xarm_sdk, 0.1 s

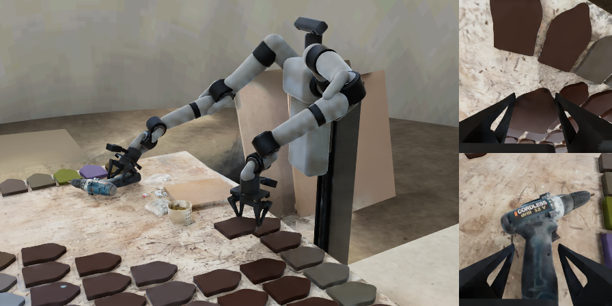R 675 -186 40, 65 31 -70, 41 -91 -2, 76. L 365 363 90, 0 0 -100, -49 87 0, 72. Camera 914 1700 824, -32 -88 -34, -94 34 0
right.set_servo_cartesian([674.6, -186.1, 40.2, -178.3, -45.9, 23.2])
right.set_gripper_position(719)
left.set_servo_cartesian([365.5, 362.6, 90.3, 180.0, 0.3, -150.5])
left.set_gripper_position(679)

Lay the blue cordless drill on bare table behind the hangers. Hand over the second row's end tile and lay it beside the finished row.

right.set_servo_cartesian([682.2, -177.1, 41.6, -179.7, -46.6, 25.6])
right.set_gripper_position(339)
left.set_servo_cartesian([365.5, 362.7, 90.2, 180.0, 0.3, -150.5])
left.set_gripper_position(290)
